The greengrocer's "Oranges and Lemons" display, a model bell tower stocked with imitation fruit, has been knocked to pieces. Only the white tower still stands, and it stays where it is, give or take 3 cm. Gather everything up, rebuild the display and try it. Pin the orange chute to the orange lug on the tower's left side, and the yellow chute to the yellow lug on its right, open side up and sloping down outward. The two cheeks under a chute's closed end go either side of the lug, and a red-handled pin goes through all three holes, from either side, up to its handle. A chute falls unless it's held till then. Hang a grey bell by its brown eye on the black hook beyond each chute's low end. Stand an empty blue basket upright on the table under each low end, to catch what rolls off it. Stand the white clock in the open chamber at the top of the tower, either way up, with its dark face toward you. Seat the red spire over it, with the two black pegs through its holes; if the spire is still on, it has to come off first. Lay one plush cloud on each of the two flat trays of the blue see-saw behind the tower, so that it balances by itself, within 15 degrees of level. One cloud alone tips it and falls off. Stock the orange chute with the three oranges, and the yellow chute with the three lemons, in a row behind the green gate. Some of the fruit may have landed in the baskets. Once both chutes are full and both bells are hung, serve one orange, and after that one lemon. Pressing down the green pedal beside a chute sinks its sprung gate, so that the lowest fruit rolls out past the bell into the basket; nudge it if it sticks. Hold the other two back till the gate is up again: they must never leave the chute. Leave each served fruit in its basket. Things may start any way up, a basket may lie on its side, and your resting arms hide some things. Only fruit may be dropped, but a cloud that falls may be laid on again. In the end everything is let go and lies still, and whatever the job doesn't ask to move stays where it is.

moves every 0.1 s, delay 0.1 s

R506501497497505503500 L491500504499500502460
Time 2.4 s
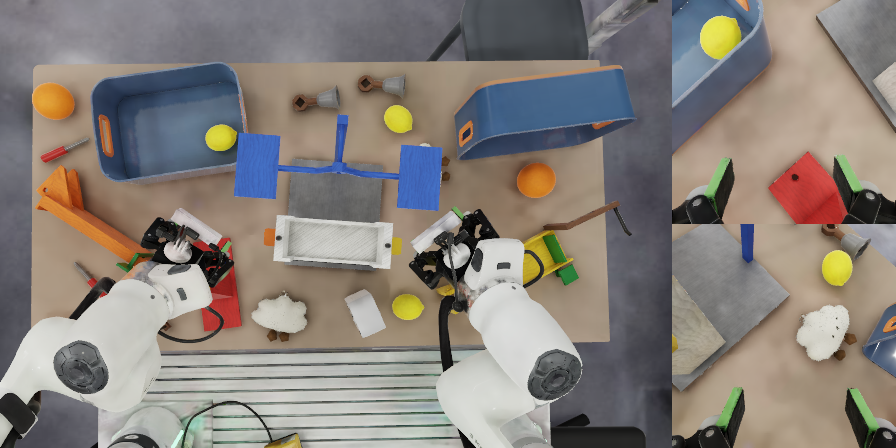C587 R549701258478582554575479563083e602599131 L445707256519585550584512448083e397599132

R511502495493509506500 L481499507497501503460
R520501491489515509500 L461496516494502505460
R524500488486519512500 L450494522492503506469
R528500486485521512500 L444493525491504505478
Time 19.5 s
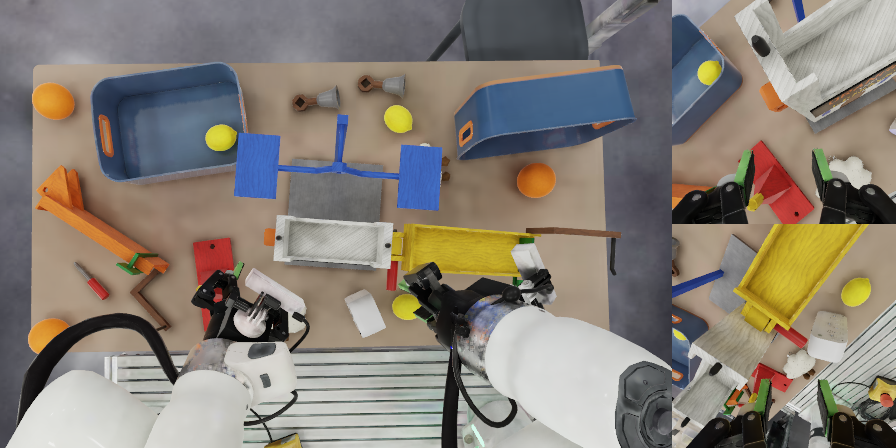C587 R528658230470595513551527418040e601601115 L469674238508585551581525446051e385602118

R437511486512478499500 L438510515492520508500
R437513489511480499500 L438511515492520507500
R438516491511481498500 L439511516493520507500
R437516491511481498500 L439512516493521506500
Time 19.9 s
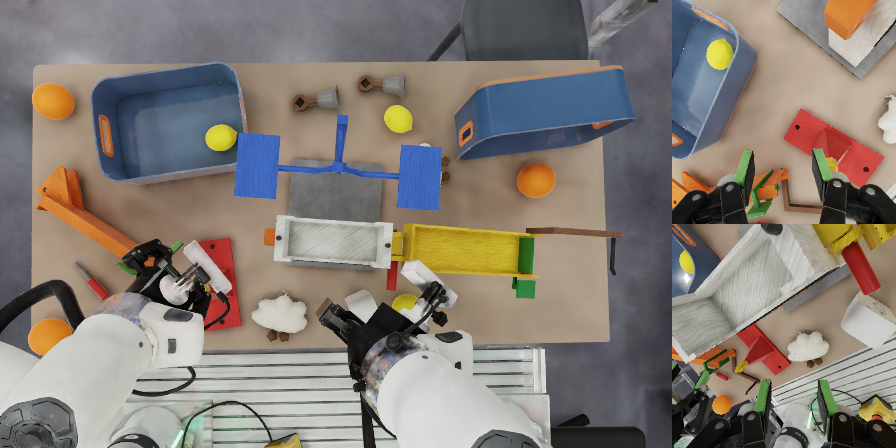C587 R501662223467592520574538444040e599601118 L443679244510592539558527423051e375604118

R436518492511482498500 L439513517493521505500
R437520493510483498500 L439514517492522505500
R437521494510484497500 L441516517492524505500
R437521495511484497500 L442516518492525504500
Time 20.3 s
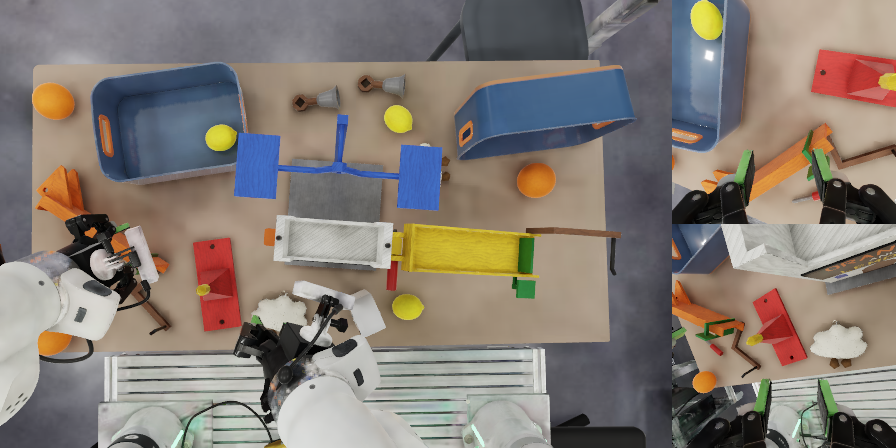C587 R475670218464590525586543473040e592600130 L417685250512596525527521406051e370605122

R438523496511484497500 L444518517492526503500
R438525497511484497500 L447519515492527502500
R438526499511485497500 L457520514491527501500
R437526499511485497500 L463520512491528501500
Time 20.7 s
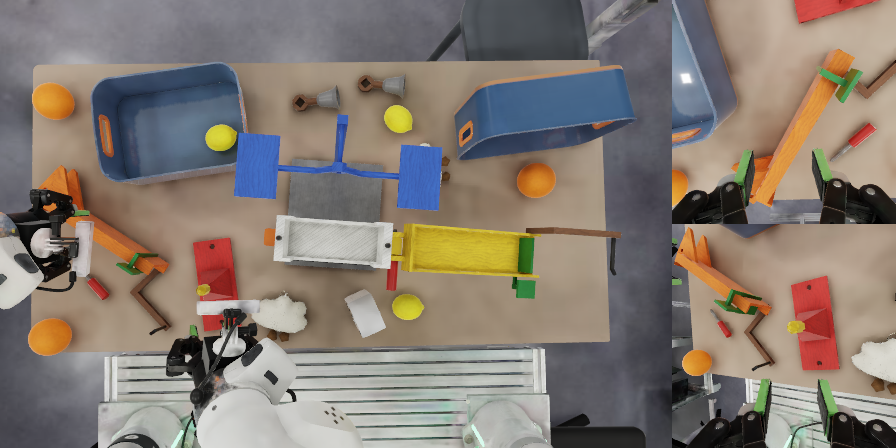C587 R450680215461587529591541502040e581603149 L394693256514599509488510401051e370604133

R438528500512484496500 L475519508492526500500
R440528502513484495500 L483519505493524499500
R440531503513485494500 L492515503495517498500
R440532505513484494500 L495509503497511499500
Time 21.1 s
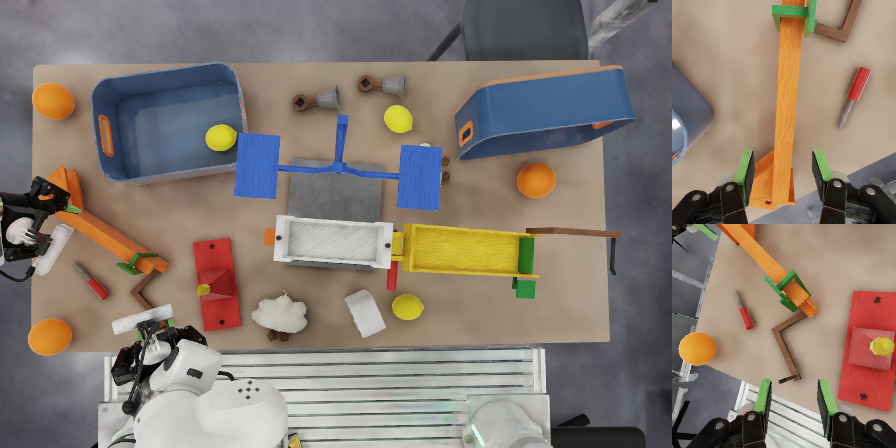C587 R425693213458584534589533531040e564615166 L384700258514599492452500412051e376603146

R442534509515483494500 L498503501499505499500
R443537511516482494500 L497502500
R450537513516482493500 L498501500
R456534515516482492500
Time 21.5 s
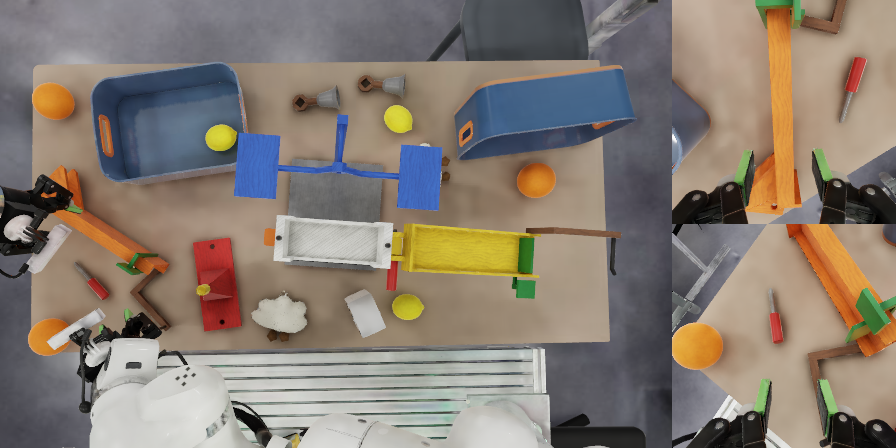C587 R402708214455580540579515559040e545634172 L383702259515598489446499416051e380602150

R472523515512487495500
R483514510508492497500
R495504505504497498500
R499500503
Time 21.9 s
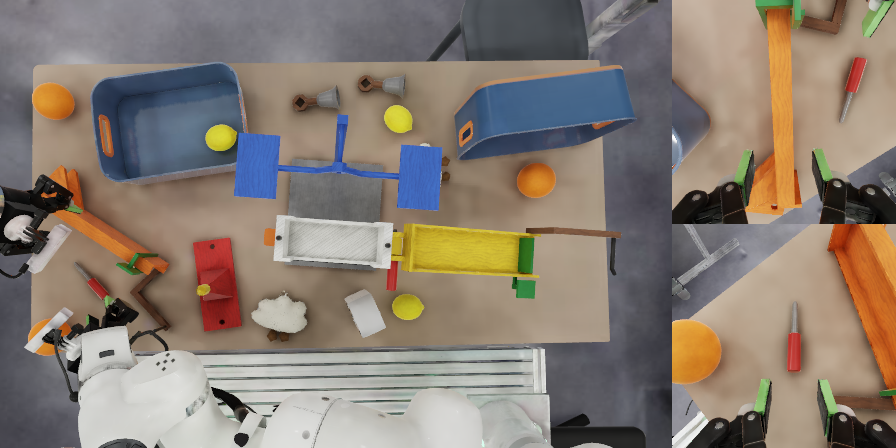C587 R391716218453577543569501573040e536648172 L383702259515598490446499416051e380602150

R500502500
R500502501
R500502502
R500502502
hold
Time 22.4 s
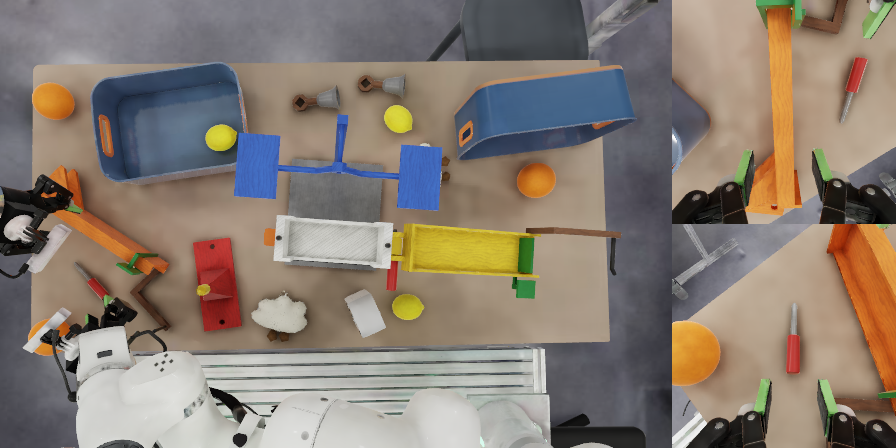C587 R391717219454577544569500573040e535649171 L383702259515598490447499416051e380602150

hold
hold
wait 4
R497505502 L501506499
R494510505 L502513499
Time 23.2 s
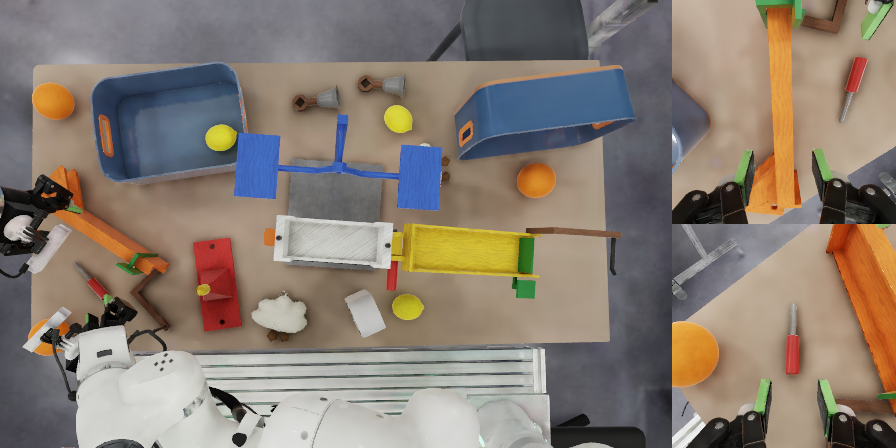C587 R391717219454577544569500572040e535650171 L383702259515598490447499415051e380602150

R490516509500501500500 L503521498
R489517510500502500500 L503523499
R488516510 L503523499
R488516510500502500500 L503523500
